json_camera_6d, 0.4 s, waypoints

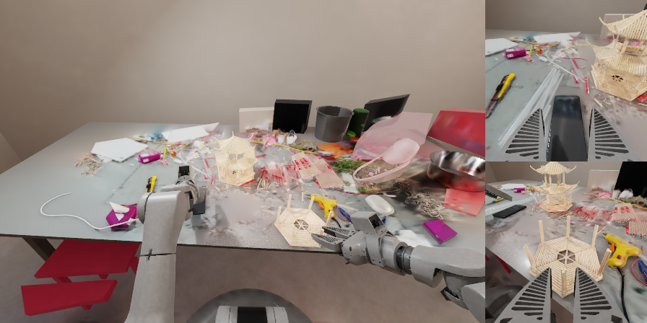R 260 239 650, -41 11 91, 87 -27 42, 42. L -199 117 802, -12 6 99, 99 -8 12, 87. Base. Camera 612, 0 -84 -54
{"right": {"position": [0.260, 0.239, 0.650], "rotation": [-0.290, -0.957, -0.014, 0.867, -0.269, 0.420], "gripper": 0.042}, "left": {"position": [-0.199, 0.117, 0.802], "rotation": [-0.087, -0.995, 0.052, 0.989, -0.080, 0.125], "gripper": 0.087}, "base": [0.000, 0.000, 0.000]}

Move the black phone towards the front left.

{"right": {"position": [0.277, 0.226, 0.615], "rotation": [-0.293, -0.956, -0.009, 0.866, -0.270, 0.421], "gripper": 0.044}, "left": {"position": [-0.203, 0.131, 0.839], "rotation": [-0.088, -0.995, 0.056, 0.989, -0.080, 0.121], "gripper": 0.088}, "base": [-0.001, 0.000, 0.000]}
